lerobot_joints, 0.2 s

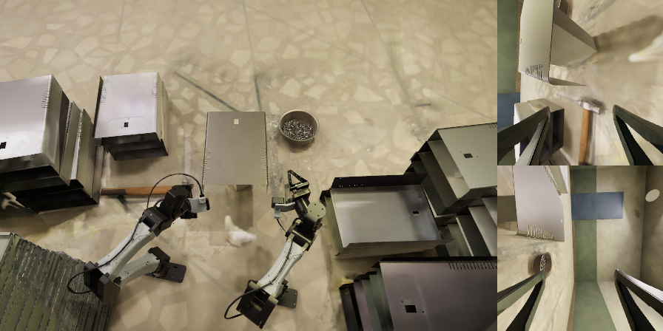R joints -24 56 46 10 -57 -90, 323 -216 349, 83 56 0, 1 -1 100, 97. L joints -25 48 47 -39 -10 57, 257 141 208, 75 -16 -64, -65 -28 -70, 88. Camera -258 -193 1364, 52 11 -85, 21 -98 0
{"right_j1.pos": -23.5, "right_j2.pos": 56.2, "right_j3.pos": 46.4, "right_j4.pos": 9.6, "right_j5.pos": -57.4, "right_j6.pos": -89.6, "right_grip.pos": 99, "left_j1.pos": -25.3, "left_j2.pos": 47.8, "left_j3.pos": 46.5, "left_j4.pos": -39.3, "left_j5.pos": -10.4, "left_j6.pos": 56.9, "left_grip.pos": 89}

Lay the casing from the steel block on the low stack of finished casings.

{"right_j1.pos": -23.5, "right_j2.pos": 56.2, "right_j3.pos": 46.4, "right_j4.pos": 9.5, "right_j5.pos": -57.5, "right_j6.pos": -89.7, "right_grip.pos": 100, "left_j1.pos": -45.5, "left_j2.pos": 51.8, "left_j3.pos": 48.5, "left_j4.pos": -47.0, "left_j5.pos": -36.0, "left_j6.pos": 43.0, "left_grip.pos": 90}
